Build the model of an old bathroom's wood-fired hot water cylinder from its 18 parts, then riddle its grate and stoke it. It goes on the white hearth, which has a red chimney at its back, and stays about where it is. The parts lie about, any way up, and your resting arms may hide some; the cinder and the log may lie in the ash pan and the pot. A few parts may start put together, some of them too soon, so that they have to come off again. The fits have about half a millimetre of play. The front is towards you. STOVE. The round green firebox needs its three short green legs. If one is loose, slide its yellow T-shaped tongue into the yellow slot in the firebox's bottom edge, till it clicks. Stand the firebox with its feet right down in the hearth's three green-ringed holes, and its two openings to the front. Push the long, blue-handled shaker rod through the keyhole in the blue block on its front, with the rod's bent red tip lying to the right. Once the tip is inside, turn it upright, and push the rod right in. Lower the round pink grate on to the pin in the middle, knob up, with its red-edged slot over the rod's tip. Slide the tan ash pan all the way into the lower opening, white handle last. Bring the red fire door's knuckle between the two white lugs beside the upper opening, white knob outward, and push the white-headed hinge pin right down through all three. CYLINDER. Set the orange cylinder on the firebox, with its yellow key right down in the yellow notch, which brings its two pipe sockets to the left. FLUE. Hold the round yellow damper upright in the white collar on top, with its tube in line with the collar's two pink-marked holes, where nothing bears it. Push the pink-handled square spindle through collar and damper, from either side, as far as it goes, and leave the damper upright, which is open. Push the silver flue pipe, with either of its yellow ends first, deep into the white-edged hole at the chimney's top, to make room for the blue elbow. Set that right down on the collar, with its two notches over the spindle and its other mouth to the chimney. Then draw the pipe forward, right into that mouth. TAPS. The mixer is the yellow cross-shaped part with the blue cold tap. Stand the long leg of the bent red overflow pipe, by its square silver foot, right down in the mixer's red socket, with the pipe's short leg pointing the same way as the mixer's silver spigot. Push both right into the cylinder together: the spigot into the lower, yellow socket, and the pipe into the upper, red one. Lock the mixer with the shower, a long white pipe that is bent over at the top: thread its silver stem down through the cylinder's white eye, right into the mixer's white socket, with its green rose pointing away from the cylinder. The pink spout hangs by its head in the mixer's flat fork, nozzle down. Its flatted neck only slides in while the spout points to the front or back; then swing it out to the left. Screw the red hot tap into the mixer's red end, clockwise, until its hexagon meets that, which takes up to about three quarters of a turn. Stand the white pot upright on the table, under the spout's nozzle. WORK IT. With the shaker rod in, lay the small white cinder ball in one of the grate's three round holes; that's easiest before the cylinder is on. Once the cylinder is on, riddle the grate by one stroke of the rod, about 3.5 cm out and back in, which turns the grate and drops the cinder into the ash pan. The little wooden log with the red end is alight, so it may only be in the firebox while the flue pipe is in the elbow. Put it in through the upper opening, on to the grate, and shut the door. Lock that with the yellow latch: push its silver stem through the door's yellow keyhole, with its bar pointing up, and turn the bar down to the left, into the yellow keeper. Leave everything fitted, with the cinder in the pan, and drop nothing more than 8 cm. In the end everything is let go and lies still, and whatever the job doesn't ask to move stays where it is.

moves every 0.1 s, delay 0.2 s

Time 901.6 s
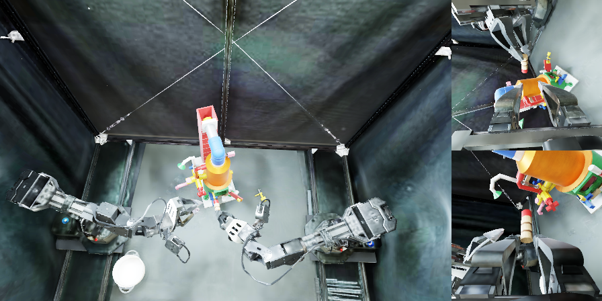C564 R502728307439543567453413514015 L489727311584540537472589465032

R528526522507501489500 L481539513502491501500
R520520516505501492500 L487528509502494501500
R521520516505501492500 L488531509503493501500
R524523518506501490500 L487535512503490501500
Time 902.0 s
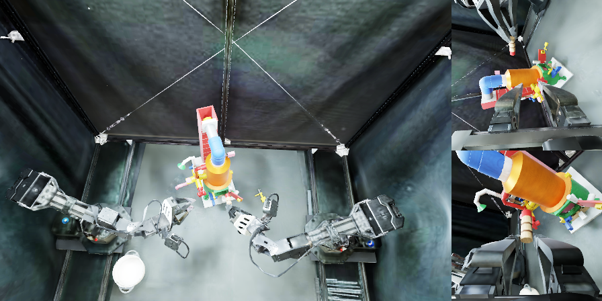C564 R513735315446546571442419508015 L482739317579540547478589461032

R527526521507501488500 L485541514503488501500
R519520516505501492500 L489529510503492502500
R521521516505502491500 L490529510503492502500
R525524519506502490500 L489533511503489501500
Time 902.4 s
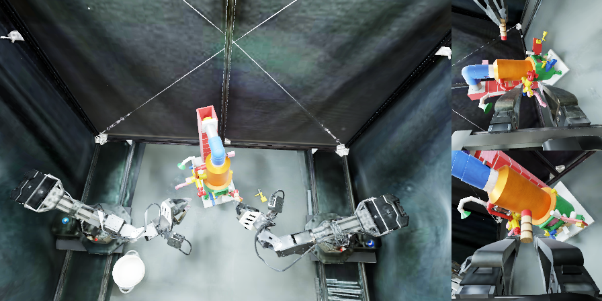C564 R521741320451546574434425504015 L479750321573539557484590459032

R529527522507502488500 L489537513503487501500
R530528523507501488500 L492529511503489502500
R530529523507501488500 L495522509502490501500
R529528522507501488500 L497517507502492501500
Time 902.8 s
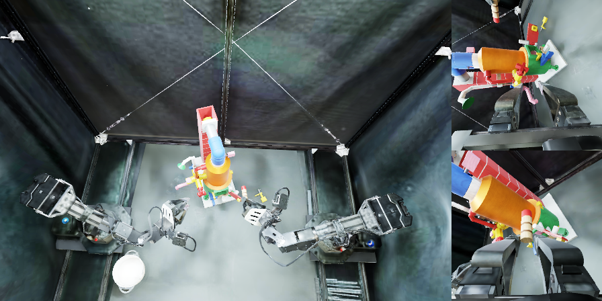C564 R529747326457547577427432501015 L476761324564538566491590457032

R530528522507501487500 L498515507502492500500
R531528522507501487500 L499513506501492499500
R530528522507501488500 L499512507501491499500
R520520513505501492500 L501517509501486499500
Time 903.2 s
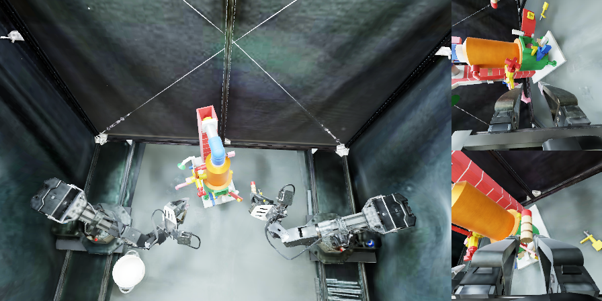C564 R538755333464546581419442496015 L475767327557538573494590457032

R509511506502501496500 L503523510502481499500
R505507502 L505523511502478499500
R504506501 L507520510502477499500
R504507501 L510514508502476499500
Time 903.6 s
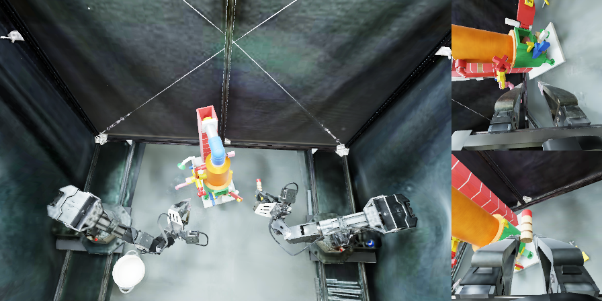C564 R544759337467545583415448494015 L477774328545537581503590457032

R504507501 L512510506502476499500
R504507501 L513504503501477499500
R504507501 L512500502501479500500
R504507501 L509498501501484500500
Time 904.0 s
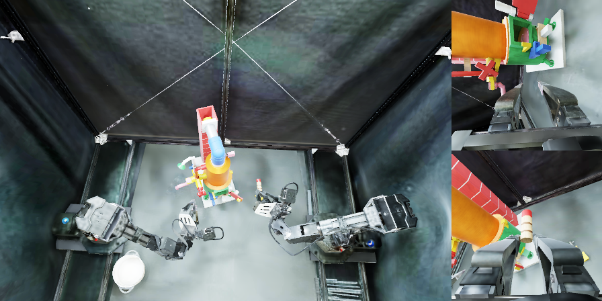C564 R544759337467545583415448494015 L482780330522536591515591460032

R504507501 L506496501501487500500
R504507501 L505494500501489499500
R504507501 L505493501501490499500
R504507501 L505493501501491500500
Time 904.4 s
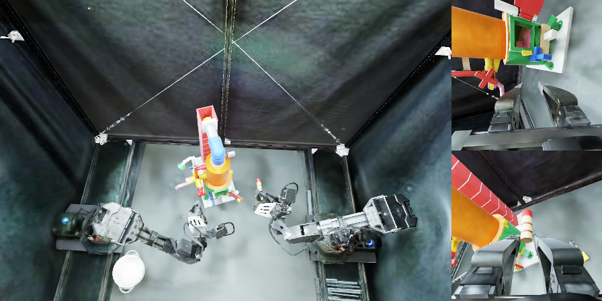C564 R544759337467545583415448494015 L486780329505536593523591464032

R504507501 L504494501501491500500
R504506501 L503495502501493500500
R504507501 L500494503501496500500
R504507501 L499494503
